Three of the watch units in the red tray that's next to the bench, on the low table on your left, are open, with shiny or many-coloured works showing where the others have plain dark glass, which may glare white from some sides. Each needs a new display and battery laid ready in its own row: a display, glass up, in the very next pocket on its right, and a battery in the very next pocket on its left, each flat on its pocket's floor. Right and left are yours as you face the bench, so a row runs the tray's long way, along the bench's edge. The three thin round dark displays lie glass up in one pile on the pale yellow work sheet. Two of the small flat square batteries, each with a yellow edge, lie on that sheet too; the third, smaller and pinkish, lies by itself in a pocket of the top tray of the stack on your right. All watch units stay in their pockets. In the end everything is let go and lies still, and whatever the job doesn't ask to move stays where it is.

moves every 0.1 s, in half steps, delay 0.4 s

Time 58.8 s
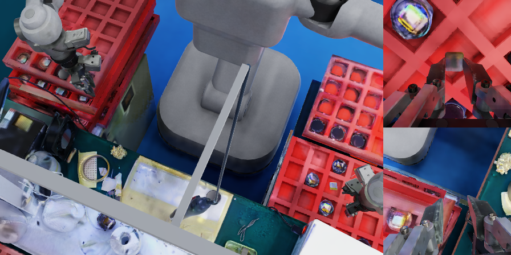C568 R425794401523597490511487401031e402715498 L629853319500600500593500537020e653708373

L499510498500498500504
L499512498
L499514498498500501490
L499508496
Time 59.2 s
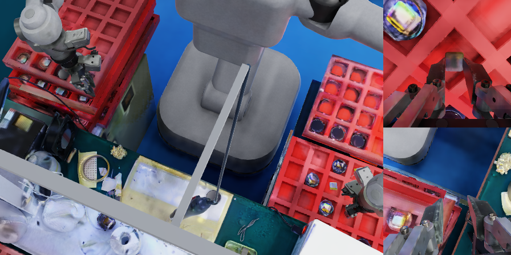C568 R425794401523597490511487401031e402715498 L629856319501600500593499537020e651708370

L501504497500500500504e491496486
L498504494e490496485
L499500492498500501514
L497498493498500501507
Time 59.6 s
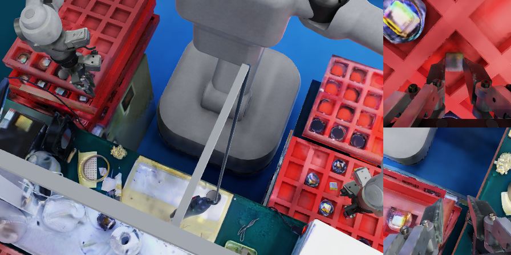C568 R425794401523597490511487401031e402715498 L629858319501600500593500537020e650709367

L499498496
L499498496
L498498494
L498498494
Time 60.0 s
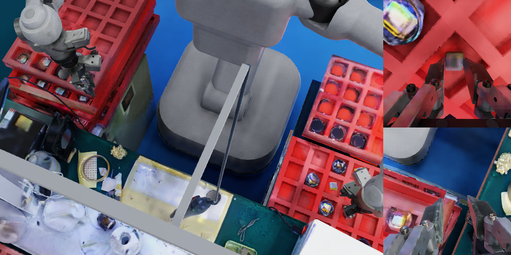C568 R425794401523597490511487401031e402715498 L629859319501600500593499537024e648708366

L499498496
hold
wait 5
L498482501
L498462501
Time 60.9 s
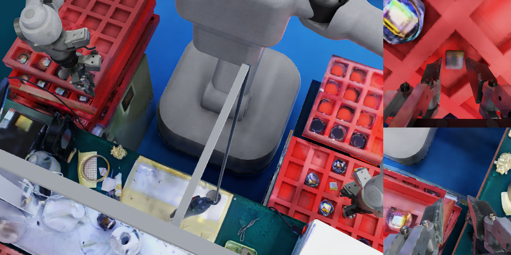C568 R425794401523597490511487401031e402715498 L629859319501600499593500537027e649708366

L473438502
L452422503499502503500
L419420506497506503500
L401428510495508504500
L392432514495510504500
L397434516496510501500
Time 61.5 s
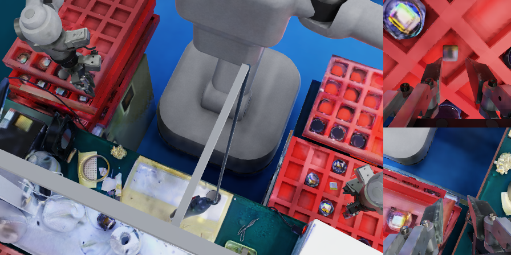C568 R425794401523597490511487401031e402715498 L629850320502600500593498537027e653707373

L398436513496510501500
L402438514497510503500
L415450513499508503500
L425460512498508501500
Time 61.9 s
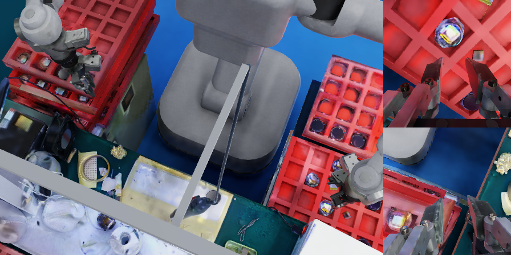C568 R425794401523597490511487401031e402715498 L612836322502600497594499533027e657708380

L434468512497508499500
L432476513498506501500
L428484513498506501500
L430488514498506501500
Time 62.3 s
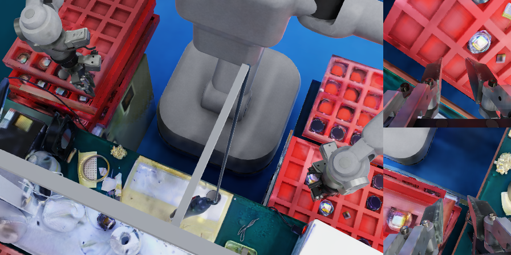C568 R425794401523597490511487401031e402715498 L595825324501600495596500529027e655706377

L430494518500508500500
L430500518499506498500e444472433
L432502518499506498500e441474437
L433504520500508500500
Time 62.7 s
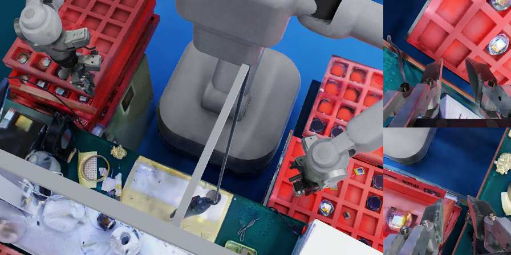C568 R425794401523597490511487401031e402715498 L581820326501600493597501525027e650702368

L430504518500506500500
L432502518500506500500
L431502516500506500500
L428504515499506498500
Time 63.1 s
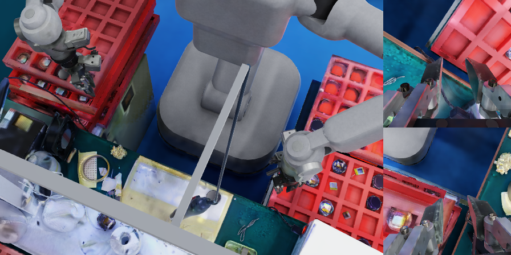C568 R425794401523597490511487401031e402715498 L567819328502600491598500522027e639697356

L430502512499506498500
L431502509500506500500
L431500505498504501500
L433500504497504499500
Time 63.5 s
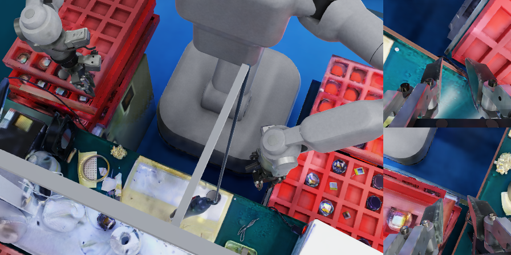C568 R425794401523597490511487401031e402715498 L553819331501600490598500518027e627695346

L432498502499506498513
L433498498500506500513
L459500494498502501510
L472500494500500500509
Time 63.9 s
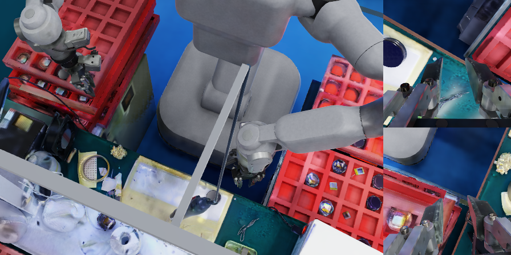C568 R425794401523597490511487401031e402715498 L537819332502599489599500515027e612695338

L472498494499502498507
L463496486500504500513
L468500489500502500510
L474502489500500500507
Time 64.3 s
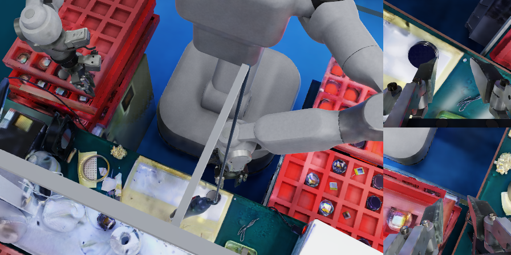C568 R425794401523597490511487401031e402715498 L528818332501599488599500512040e603695334

L481502495
L487506494
L490512495
L490514497
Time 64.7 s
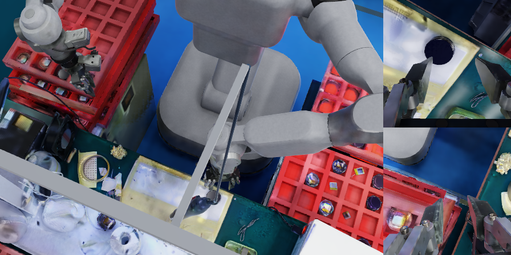C568 R425794401523597490511487401031e402715498 L521817329501599487599500511052e597695333

L490514497
L490514497
L494510500
L496506501
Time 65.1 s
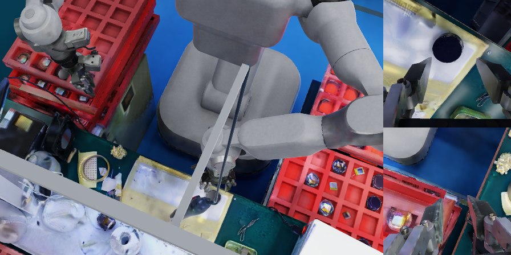C568 R425794401523597490511487401031e402715498 L518818327501599487599500511053e594696332

L497504503
L497504503
L500504504
L500504504
